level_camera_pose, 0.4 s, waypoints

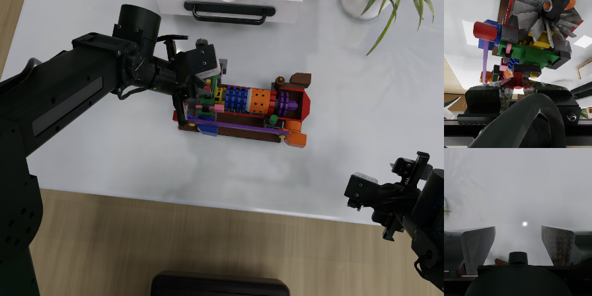R 331 621 90, 14 83 55, -20 56 -80, 58. L -35 593 268, 65 75 11, -17 0 98, 14. Camera 773, 0 97 24, 100 0 0
R583655272514583555480556420058 L491648317565575511483500598014

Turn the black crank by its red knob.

R583655272514583554480556420059 L487648319564576512482500598000
